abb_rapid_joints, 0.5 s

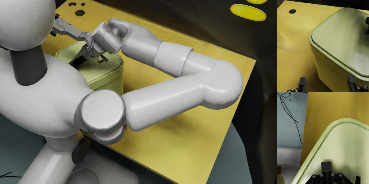R joints 101 43 -92 -134 94 45 8, 203 81 303, -8 67 -74, 99 12 1, 0. L joints 55 74 -62 -119 -58 23 -67, 308 225 343, 26 -83 -50, -96 -29 0, 69. Camera -247 -454 1049, 51 28 -82, 49 -87 0
T_ROB_R: MoveAbsJ [101.1,42.5,-92.0,-133.6,93.8,45.2,7.7], vmax, fine, tool0;
T_ROB_R: g_MoveTo 0.0;
T_ROB_L: MoveAbsJ [55.1,74.2,-61.7,-119.0,-57.8,22.7,-66.6], vmax, fine, tool0;
T_ROB_L: g_MoveTo 68.8;

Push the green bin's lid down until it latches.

T_ROB_R: MoveAbsJ [107.0,46.1,-86.5,-132.4,99.1,49.7,13.8], vmax, fine, tool0;
T_ROB_R: g_MoveTo 50.6;
T_ROB_L: g_MoveTo 70.6;
